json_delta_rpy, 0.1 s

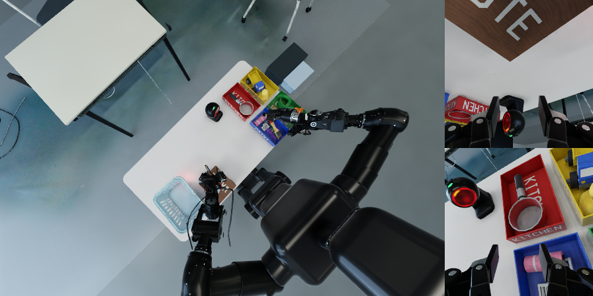R 406 -322 176, 70 21 -68, -17 -88 -44, 51. L 394 135 185, 42 -33 -85, 65 76 3, 47. Camera 385 66 1047, 7 -7 -100, -71 -71 0

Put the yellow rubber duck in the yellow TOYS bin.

{"right": {"position": {"x": -2.3, "y": 3.0, "z": 1.1}, "rotation": {"roll": 0.5, "pitch": -0.4, "yaw": 0.6}}, "left": {"grip": 0.55}}
